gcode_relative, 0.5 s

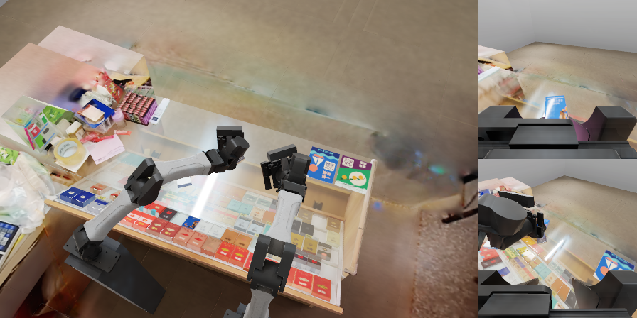R 484 -179 134, 57 58 -59, 71 -71 -1, 72. L 592 47 45, 85 36 -38, 40 -92 1, 49. Camera -100 -317 1223, 47 22 -86, 42 -91 0

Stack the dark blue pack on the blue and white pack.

T1 G91 G1 X0.0 Y0.0 Z0.0 A0.0 B0.0 C0.0 S71.4
T2 G91 G1 X11.3 Y56.4 Z20.8 A-0.1 B0.0 C-4.1 S42.9
